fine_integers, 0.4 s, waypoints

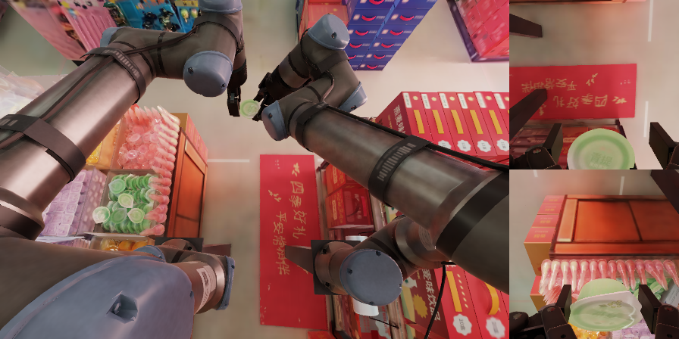R 470 6 431, -1 50 -87, -100 -1 0, 60. L 474 64 456, 0 0 -100, 100 -1 0, 77. Camera 74 -6 1017, 32 2 -95, 2 -100 -2
46954,622,43062,-19364,19180,5207,6046,47361,6398,45599,22265,22144,-23,7706

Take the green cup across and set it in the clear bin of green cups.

46951,618,43053,-19351,19179,5202,4636,46836,5464,46230,22153,22262,-27,7697
